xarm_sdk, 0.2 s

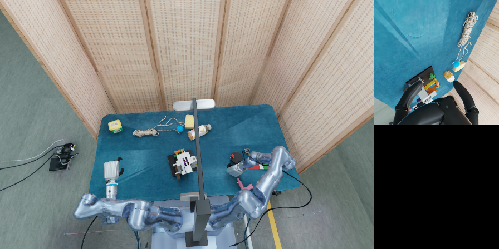R 351 -317 44, 49 -62 -61, -38 48 -79, 32, tips -32 98 113, -52 122 134, -52 87 95, -55 85 65, -70 83 53. L 332 409 206, 53 -50 -69, 82 7 57, 48, tips 24 95 123, 45 130 140, 38 76 82, 48 74 63, 62 70 51. Camera -181 36 1406, 54 -2 -84, -6 -100 -1
right.set_servo_cartesian([350.6, -317.0, 44.4, -127.9, 0.0, -141.9])
right.set_gripper_position(289)
right.move_thumb(-31.9, 98.1, 112.8)
right.move_index(-51.6, 122.0, 134.4)
right.move_middle(-52.4, 86.8, 94.9)
right.move_ring(-55.1, 84.6, 64.8)
right.move_little(-70.4, 82.7, 53.1)
left.set_servo_cartesian([332.3, 408.8, 206.1, 140.2, 26.3, 74.9])
left.set_gripper_position(427)
left.move_thumb(24.2, 95.1, 123.1)
left.move_index(44.9, 130.4, 140.3)
left.move_middle(38.2, 75.8, 82.4)
left.move_ring(48.3, 74.5, 63.2)
left.move_little(62.4, 70.3, 51.2)

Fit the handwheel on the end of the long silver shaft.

right.set_servo_cartesian([356.3, -315.8, 43.2, -127.9, 0.0, -141.5])
right.set_gripper_position(345)
right.move_thumb(-31.4, 98.5, 111.9)
right.move_index(-51.6, 121.6, 134.2)
left.set_servo_cartesian([332.4, 408.8, 206.2, 140.2, 26.2, 74.9])
left.set_gripper_position(466)
left.move_thumb(24.2, 95.2, 122.9)
left.move_index(44.9, 129.7, 140.2)
left.move_little(62.3, 70.3, 51.1)
